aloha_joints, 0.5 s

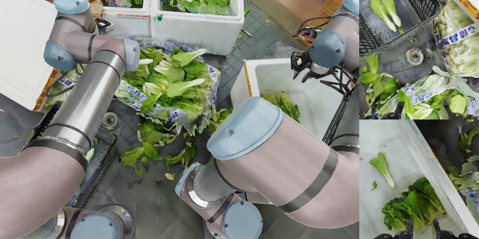R joints 45 -82 100 -104 -94 -14, 447 -481 506, -9 0 -100, 50 87 -5, 27. L joints 77 -78 104 -116 -89 53, 555 209 462, 0 0 -100, 91 42 0, 51. Camera 72 3 1272, 31 -7 -95, -8 -100 5
[1.343, -1.370, 1.820, -2.019, -1.559, 0.918, 0.58, 0.790, -1.426, 1.746, -1.820, -1.638, -0.242, 0.30]

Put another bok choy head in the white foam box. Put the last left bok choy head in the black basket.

[1.343, -1.370, 1.820, -2.019, -1.559, 0.918, 0.58, 1.065, -1.225, 1.715, -1.995, -1.550, 0.438, 0.31]
